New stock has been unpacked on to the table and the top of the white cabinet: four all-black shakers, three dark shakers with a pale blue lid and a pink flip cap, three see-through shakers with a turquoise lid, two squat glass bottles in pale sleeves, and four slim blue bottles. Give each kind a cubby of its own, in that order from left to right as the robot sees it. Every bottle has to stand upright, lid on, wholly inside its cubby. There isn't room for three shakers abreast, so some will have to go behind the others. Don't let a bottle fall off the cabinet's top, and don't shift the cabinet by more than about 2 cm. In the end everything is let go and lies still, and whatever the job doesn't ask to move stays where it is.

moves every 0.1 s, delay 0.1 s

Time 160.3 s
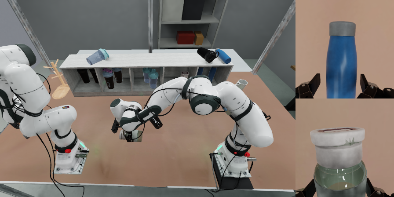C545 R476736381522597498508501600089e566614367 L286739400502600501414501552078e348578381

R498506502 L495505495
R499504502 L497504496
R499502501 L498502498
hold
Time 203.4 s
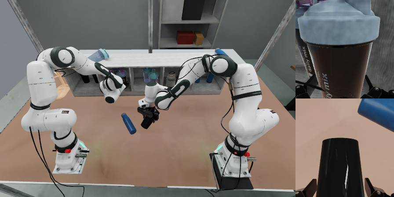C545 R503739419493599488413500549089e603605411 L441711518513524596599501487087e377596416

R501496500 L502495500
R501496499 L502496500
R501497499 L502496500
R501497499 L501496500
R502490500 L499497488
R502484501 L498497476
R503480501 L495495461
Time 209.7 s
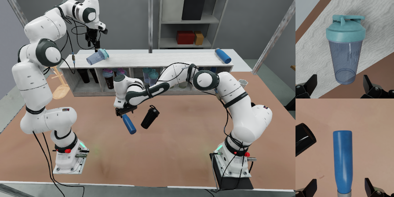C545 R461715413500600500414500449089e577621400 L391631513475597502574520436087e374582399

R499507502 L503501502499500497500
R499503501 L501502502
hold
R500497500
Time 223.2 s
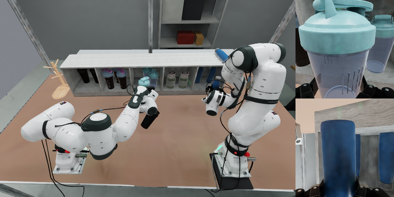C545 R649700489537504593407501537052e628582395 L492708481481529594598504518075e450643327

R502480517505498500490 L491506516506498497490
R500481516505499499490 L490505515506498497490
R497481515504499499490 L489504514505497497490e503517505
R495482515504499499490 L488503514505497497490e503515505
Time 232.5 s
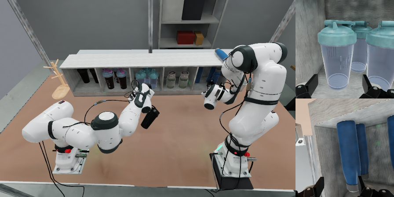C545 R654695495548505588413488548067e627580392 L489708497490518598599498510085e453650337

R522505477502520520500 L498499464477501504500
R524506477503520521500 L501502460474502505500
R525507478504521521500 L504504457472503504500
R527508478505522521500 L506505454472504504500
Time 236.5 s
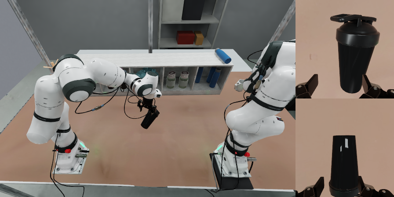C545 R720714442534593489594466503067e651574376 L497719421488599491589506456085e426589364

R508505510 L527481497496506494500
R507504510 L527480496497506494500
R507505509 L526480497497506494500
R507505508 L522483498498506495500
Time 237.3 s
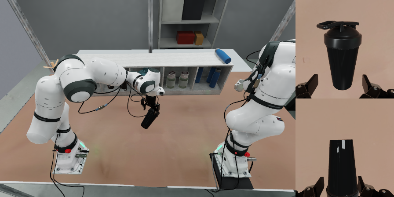C545 R722716445534593490594466501067e652575380 L504714421493599488587500451085e427590364

R498498499 L498501500
R498497499 L498501500
R498497499 L498501500
R498497499 L498501500
R498497499 L498501500
R498497499 L498501500
R498497499
R498498499
R497498499
R497499498
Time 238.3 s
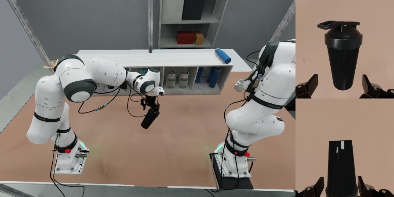C545 R723716445534593490594466501067e652576380 L504714421492599488587501450085e427590364

R497500497
R497501497
R497501497
R498501498
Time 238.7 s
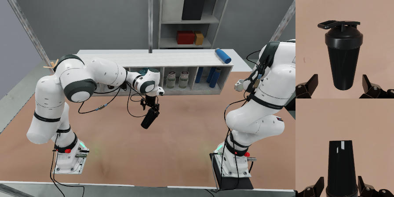C545 R722716445534593490594466501067e652575380 L504715421492599488587501450085e427590364

hold
hold
hold
hold
R505514499500500500522 L501514498
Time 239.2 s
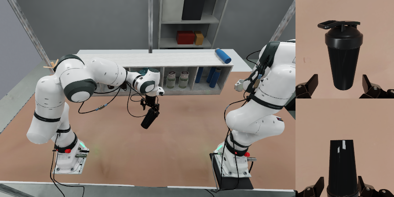C545 R722716445534594490594466501067e652575380 L504715421492599488587501450085e427590364

R509528498500500500522 L501529497500501499500
R509529499500500500522 L502529498
R513537501500500500509 L501536499
R515540502 L501535501e520518493
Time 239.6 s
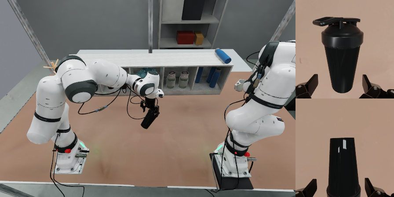C545 R722719443533594490594467501089e652576382 L503720419493599487587500450085e428591364

R516539504 L502534501e520519492
R514531505 L502525502
R515527507 L501521503503502501500
R514523509 L502517502503502500500
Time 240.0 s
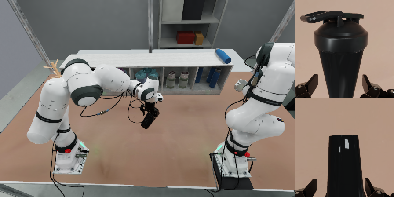C545 R724728441532594490595468501089e655580388 L503729418493599486587499450085e432595364

R514522509 L503515502
R514521508 L503514502
R513520507 L502514502
R513519507 L502514501e511511491
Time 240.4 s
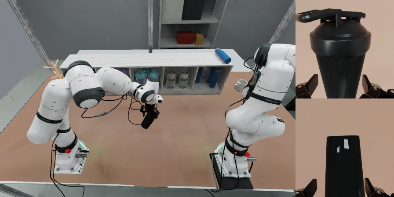C545 R726732441532594490595468501089e656582392 L502733418493599487586500450085e434597363

R512519507 L502514500e511511490
R512519507 L502514501
R511517508 L501511503
R510514508 L501507504
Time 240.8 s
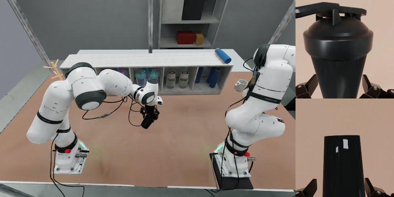C545 R727734441532594490595467501089e657583394 L502736417493599486586499450085e436599362

R509512508 L502504504
R508510508 L502502504
R508509508 L502502504
R508509507 L502502503
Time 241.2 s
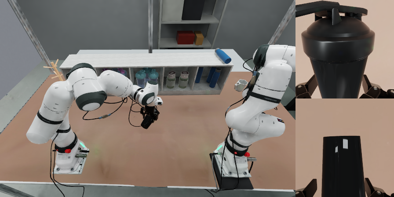C545 R727735441533594490595467501089e658584396 L502737418493599487586499449085e437599362

R507509506 L501503502
R505508504 L501502501
R503505502
hold
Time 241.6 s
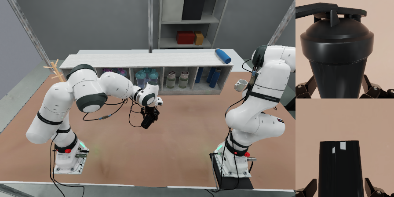C545 R729738443533594490594467501089e658586398 L503737418493599488586500449085e437600361

R500498500
R499496500
R498496499
R498496499
R498496498
R498497498
R498496498
R498497498
R498497498
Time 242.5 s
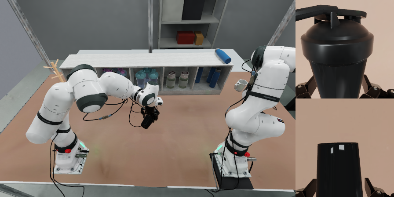C545 R730738444534594490594466502089e659587399 L503737418493599489586500449085e437600360

R498499497
R497500496
R498500496
R499500497
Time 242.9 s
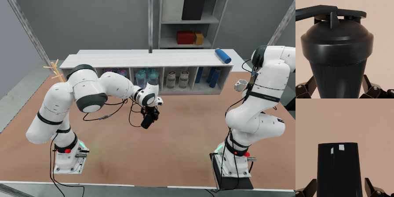C545 R729738443534594491594466501089e659587398 L503737418493599489586500449085e437600360

hold
hold
hold
hold
R500500500500500500460 L499500499499500500460
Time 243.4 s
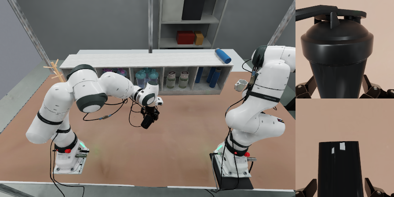C545 R729738443533594490594467501089e659586398 L503737418493599489586500449085e437600360

R500500500500500500460 L500500499499500500460
R500500500500500500460 L500500500499500500460
R500500500500500500460 L500500500500500500460
R500500500500500500460 L500500500500500500460
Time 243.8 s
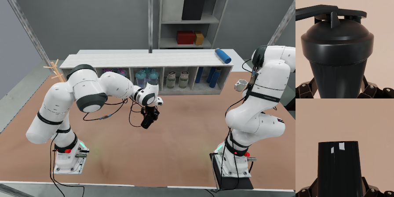C545 R729738443533594490594467501077e659586398 L503737418493599488586500449077e437600361

R500500500500500500460 L500500500500500500460
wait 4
R500491500 L500491500
R500483500 L500481500
R499468501 L500465500499500499490
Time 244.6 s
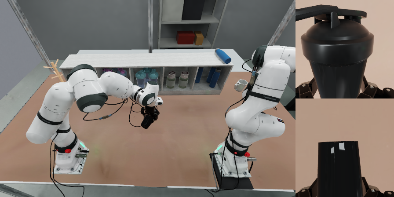C545 R729737443533594490594467501077e658586397 L503737418493599488586500449077e437600361

R499455501500501500490 L499450500498500498490
R483457500500503500490 L493445506496500493490
R468464499500504501490 L487446511494500489490
R458474499499505501490 L481453513493500487490
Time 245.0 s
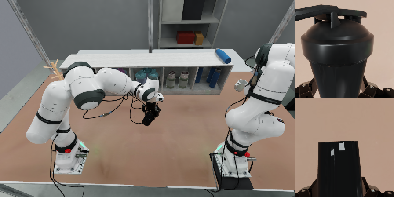C545 R729727442533594488594466498077e656581390 L505728420497599485586495449077e434596362

R451484499499505500490 L472463517493499485490
R450491499499504500490 L466470519494498484490
R451494499 L463474522496497484490
R466496499 L471480513498497487490e467476504
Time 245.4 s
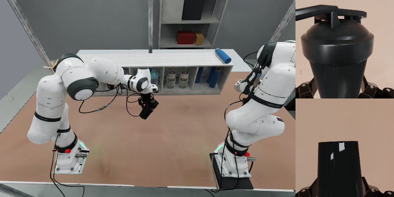C545 R715722442531594485594468493077e651576382 L500718429510597479585480451077e426589367

R467496499500501499490 L470483511500497488490e467477501
R466495499 L469486512502497488490
R460495499 L464488515504497488490
R467495500 L470490508503497490490
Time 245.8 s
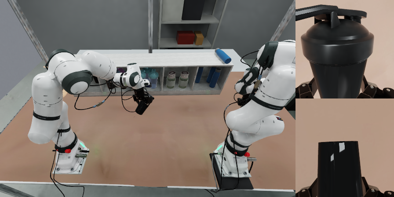C545 R704722441530594484594468492077e649575379 L492715437522595479583471453077e419585370

R465495500501500499490 L465490507503497490490
R464495499 L463490508503497489490
R459496499 L458491511504496488490
R467496500500500498490 L465492505503497491490
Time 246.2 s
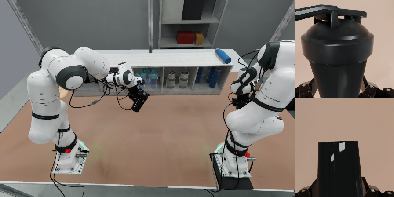C545 R693722440530594483594468491077e647573376 L483714444531594483581465454077e413582372

R465496500 L463492503504497491490
R464495500 L462492503505497491490
R459496500 L457493504506496490490
R467496500 L465494500504497492490
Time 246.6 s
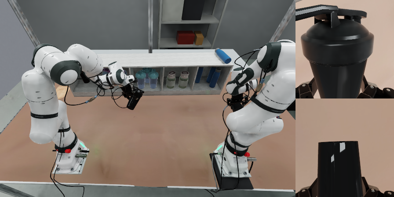C545 R682722439531594482594467491077e644572373 L472713450538592488580461454077e406579374

R465496499 L463494498504497492490
R462496499 L462494499505497492490
R456496498 L456495500507496491490
R463496499 L465495496505497493490
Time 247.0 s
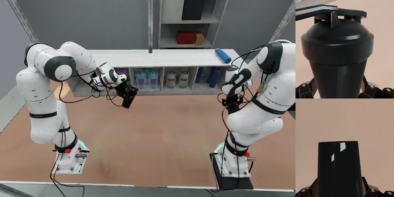C545 R672722438532593483594466492077e642572371 L461713454544589494579458455077e400576375

R461497499500500501490 L463495494505497493490
R459497498 L462494495506497492490
R453497498 L457495497508497492490
R461497499 L466496493506498494490
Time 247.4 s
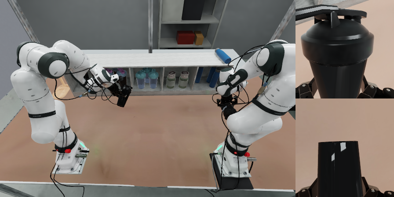C545 R662722437532593482594466493077e640571369 L450713458550587502578456454077e393575376

R460497498 L465496492506497494490
R458497497501500502490 L464496492507497493490
R453497496 L458497493508497493490
R462497497 L467497490505498495490
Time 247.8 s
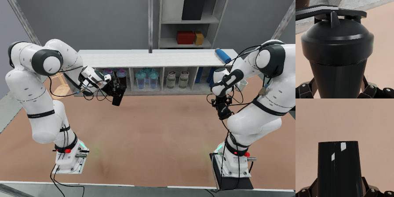C545 R651722436532593483594466493077e638571369 L438713461554584510577456453077e386573376

R460497497 L466496490506497495490e450496494
R458497496501500501490 L465495491507497494490
R452497495 L462496490509497494490
R461497497 L474499485505498494490
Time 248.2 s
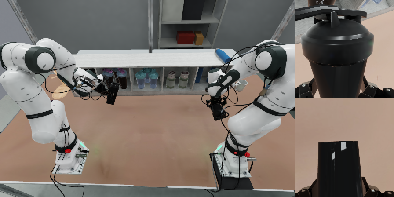C545 R640721435532593483594467494077e637571368 L425712464556581519577458452077e378572376

R460497497 L475499484506498494490
R458497497500500501490 L472499486507497494490
R452497497 L464500489509497495490
R460496500 L474500487506498495490
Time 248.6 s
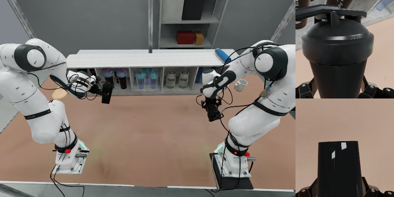C545 R629722433532593483594467495077e634571367 L414711466558577527577459451077e368572374

R458497501500499501490 L473499487507497495490e443508487
R456498501 L473498488508497495490e439510484
R451499500 L468498489510497495490
R458500501 L479499487507498494490
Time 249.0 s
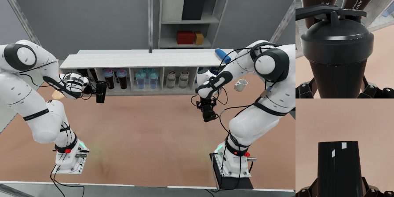C545 R619721431532594484594467497077e633571367 L401711468558573537579463450077e358573372

R456501500500500500490 L478498487508497494490
R453503499 L477498489510496495490
R447504498499499500490 L472499490512496496490
R456505500 L483500488508498496490
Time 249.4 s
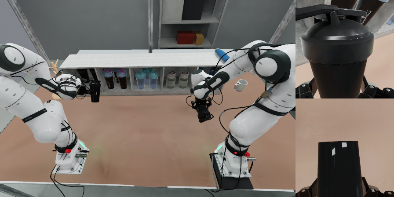C545 R609719430532594486594467497077e631571367 L389709470557567548580467450077e348575368

R453506499 L484499490509497496490
R450507499 L485498492511497496490
R445507497498500501490 L482498494513496496490
R441507496 L482497497514495496490
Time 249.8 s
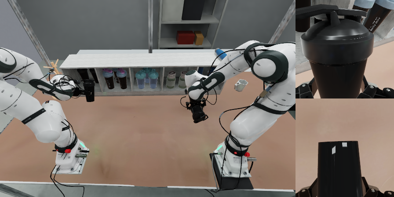C545 R598719428533594487594467499077e627572369 L377708471554561558583473451077e340577364

R439507495 L484495499515495496490
R439507494498500500490 L488494502515495497490
R439507494498499500490 L493494504515495497490
R438508493 L497495505514495498490
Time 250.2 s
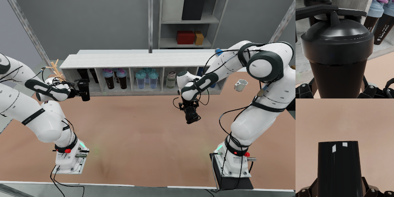C545 R584719426533594488594467501078e623573372 L366707474548550572587482454077e336579360

R439508493 L500496505513495498490e508496510
R439509492498500501490 L505498505513495499490e538485530
R439509492 L509502505512495500490
R442509492498500500490 L512510500508496503490
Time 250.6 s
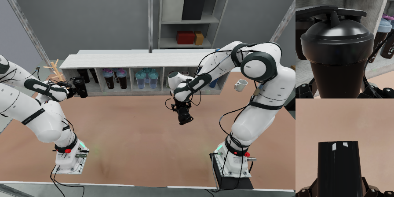C545 R570719424533594490594467503078e617575375 L359702479541534585591488460077e336580362

R453509494 L516514495503499506490e585478556
R458509495498500500490 L518509495503500509490e579483542
R463510496 L519503494501501507490e565488527
R471509497 L520502490501501504490e550492517
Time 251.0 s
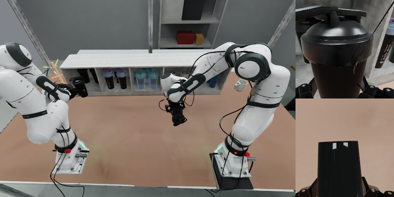C545 R559720422533594490594467504078e613578378 L357704483536529589593492465077e350576376

R478508498 L521505486502501503490e537495510
R478508498500501500490 L521507484499501500490e530497509
R481507498 L522511481500500500490
R480507498 L522512481498500498490e526499509
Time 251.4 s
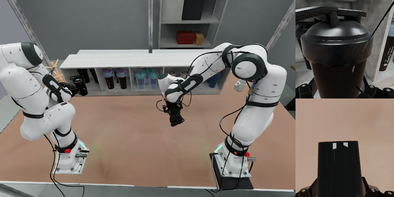C545 R554720422533594490594467504078e611579380 L357701486534527590594498465077e359575380

R485506498 L523513479499500500490e529499510
R485505499 L523514478499499500490e537501514
R485505499 L522515478e540502516
R483505499 L521516478499499500490e539503517
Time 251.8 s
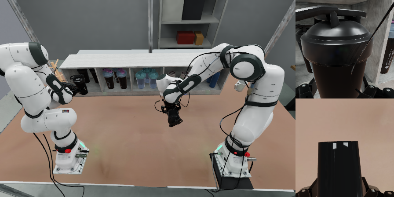C545 R552721421533594490594467504078e609580381 L358700487533524591594500466077e364575383

R482505499 L519518480499499500490e538505519
R482506498501500499490 L516520481498499500490e536506521
R483506498 L514523482497499501490e534507522
R487506499 L512526481495500501490
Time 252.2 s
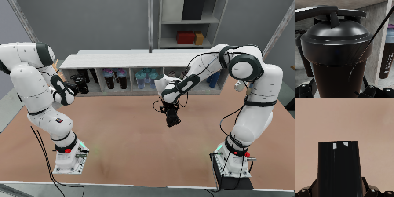C545 R549721420533594490594467503078e608581381 L360698487531519593595501469077e370575384

R490505501 L510527479494501500490
R492505503 L507526478494500499490
R493505503 L505525478494500499490
R494505503 L506524478493500499490
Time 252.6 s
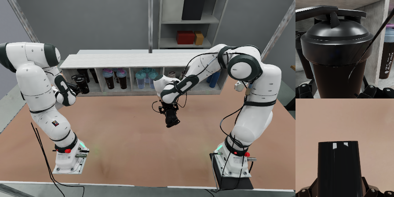C545 R547721420533594490594467503078e607581382 L361699487530519593595503469077e374576387

R494505503 L507521480494500499490
R495505502 L507514487496501499490
R496504501 L505508494
R498502501 L502502499
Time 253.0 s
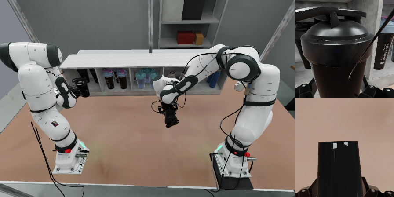C545 R546722420534594491594467503078e606582383 L362704482530523592595501468077e376576388

hold
L499499502
R501498501 L499498502
R501498500 L499499502
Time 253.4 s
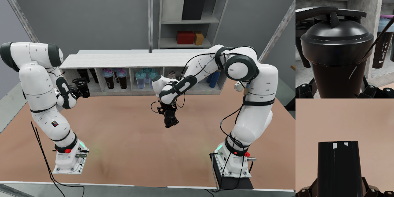C545 R545723421534594491594466503078e605583383 L363705481531524592595501468077e376577389

R502498500 L499499502
R502499500 L499499502
R502499500 L499499502
R501499500
R501499500
R501499500
R501499500
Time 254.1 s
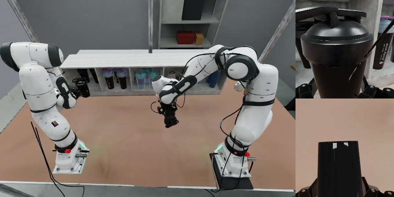C545 R545723421534594491594466503078e605583383 L363704482531523592595501468077e376577389

R501499500
R501499500
R501504500 L505501513501500500490
R501510500 L510501527
R501510500 L511502526
R500514499 L515505533e536516525
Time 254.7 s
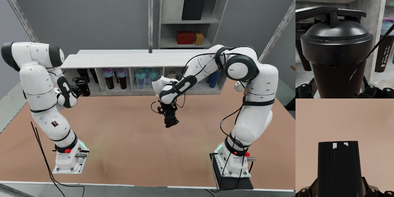C545 R546723421534594491594466503078e605583383 L363703486530522593595500469077e378577390

R499518499 L515507537e541519527
R498521498 L516508540
R497523499 L516509543
R496524499 L513509543
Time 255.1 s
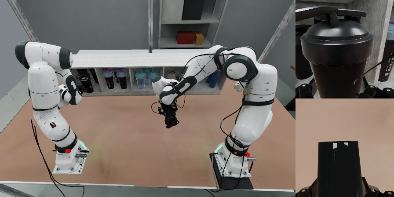C545 R547725421535593491594465503078e604583384 L368703496531521593595500468077e386581395

R496523499 L511509539
R495519499 L507508529e526518516
R495518499 L505509524e524517514
R495518499 L504510520
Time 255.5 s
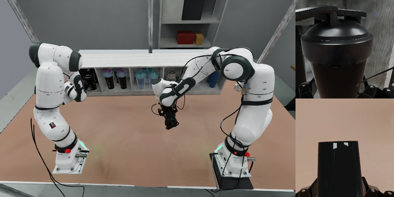C545 R547729421535593491594465503078e603585386 L372704507532521592594500467077e394586400

R495518500 L503510518
R495518500 L502510516
R495516500 L501508511
R495516500 L500509508
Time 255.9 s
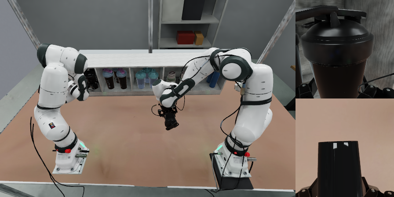C545 R547731421535593491594465503078e602586387 L374705512533521592594501467077e398589403

R494517500 L499509506e510510507
R494516500 L498508504
R494517499 L498510503
R494518499 L498512502
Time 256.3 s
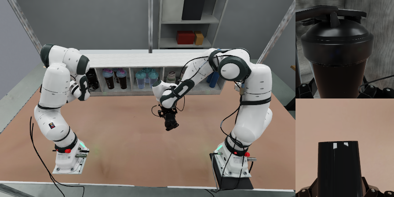C545 R547733421535593491594465503078e601587388 L374707513532522592594501467077e400591405

R494517500 L499511502
R494515500 L499508501
R494512500 L498505501
R494510500 L498502501
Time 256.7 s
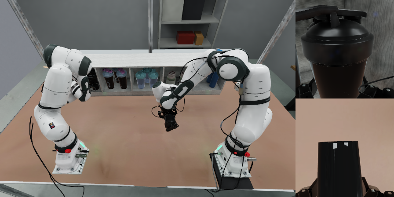C545 R547735421535593491594465503078e600588389 L374709514532523592594501467077e402593406

R493509501 L498501501
R495508500 L498500501
R496506500
R497504501
